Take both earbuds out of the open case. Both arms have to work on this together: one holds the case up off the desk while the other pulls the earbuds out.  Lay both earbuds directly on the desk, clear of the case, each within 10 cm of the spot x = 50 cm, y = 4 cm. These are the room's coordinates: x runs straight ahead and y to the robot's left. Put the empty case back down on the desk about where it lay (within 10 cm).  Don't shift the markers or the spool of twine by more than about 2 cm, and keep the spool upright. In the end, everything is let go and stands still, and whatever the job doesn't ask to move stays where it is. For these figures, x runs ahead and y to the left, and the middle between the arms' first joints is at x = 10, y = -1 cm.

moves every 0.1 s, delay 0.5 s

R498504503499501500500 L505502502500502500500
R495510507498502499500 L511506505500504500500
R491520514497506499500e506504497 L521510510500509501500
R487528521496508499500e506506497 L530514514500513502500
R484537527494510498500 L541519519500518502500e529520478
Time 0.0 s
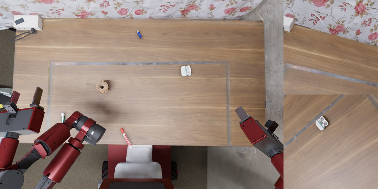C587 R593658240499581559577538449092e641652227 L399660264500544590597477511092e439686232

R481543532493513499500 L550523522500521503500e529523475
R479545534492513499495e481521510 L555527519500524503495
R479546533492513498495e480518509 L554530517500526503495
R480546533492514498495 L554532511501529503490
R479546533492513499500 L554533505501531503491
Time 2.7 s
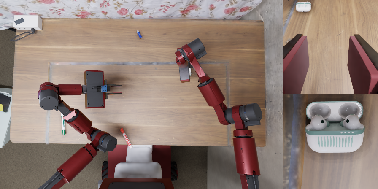C587 R562747299530595503509500400078e591686239 L476709268587550504505499400028e448717213

R497510499
R498517498500499500500
R499523498
R502521499
R503515500
R503511500
R503509500
R502505500
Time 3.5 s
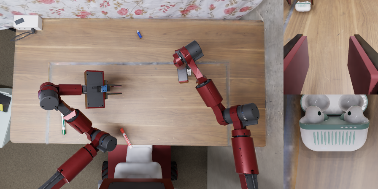C587 R561755298530595504511501401078e591689238 L476709268587550504505499400028e448717213

hold
hold
hold
R500500500500500500460
R500500500500500501460
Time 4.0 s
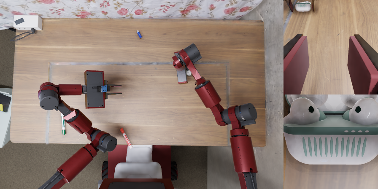C587 R562760298530595504511500401078e591692237 L476709268587550504505499400028e448717213

R500500500500500500460
R500500500500500500460
R499500500500500501460
R500493500 L501500500
R500487500 L502501500
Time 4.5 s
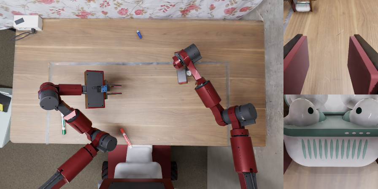C587 R562760299530595504511501401061e591692237 L476709268587550504505499400028e448717213

R498482498500494500490 L504503500501501500500
R495478496501488500490 L507504500501502500500
R491486493501479500490 L509506500500503500500
R489495490501472500490 L511507501
R487497488502468500490 L514508501500503501500
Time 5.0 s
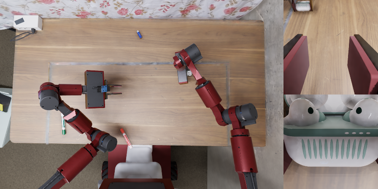C587 R562758298531595503511500401061e593692237 L477709268587550503505499400028e448718212

R486497487502465500490 L516510501500505501500
R485497487502465500490 L518511501500505500500
R486497487502465500490 L519512501500505500500
R486497487502465500490 L521514501501505501500
R487498487501466500490 L522514501501505501500
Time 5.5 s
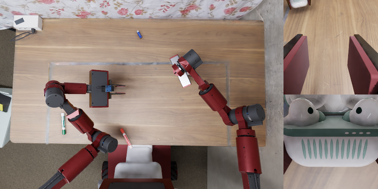C587 R557750294526595519552503415061e601691237 L482712268587550499499500400028e449719211

R485497486501465500490 L523514501500506501500
R485497486502465500490 L523514501500506501500
R486497486502466501490 L522515501500505501500
R486497486501466501490 L522514500500504500500
R486497486501465500490 L520512499500503500500
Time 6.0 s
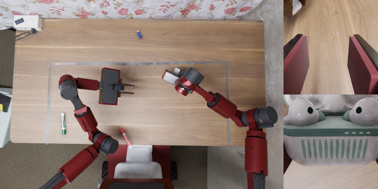C587 R548749287505594534597504474061e616692234 L494720269585551490488501401028e449720210

R486497486502465500490 L518511499500503500500
R486497486502466500490 L517511499
R486497486501466500490 L517511498500502501500
R485497486501466500490 L517511497
R486497486501466501490 L517510497
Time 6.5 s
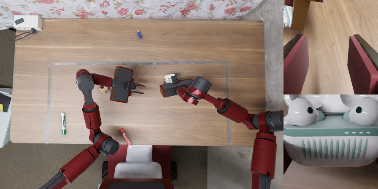C587 R540748280484593533593504536061e625691232 L505727269584552484481501402028e450720210

R488497487501471501490 L515509497
R490498489501476500490 L512508497
R492498493501483500490 L510506498
R495498496500490500490 L508505498
R498499498500496500490 L505503499
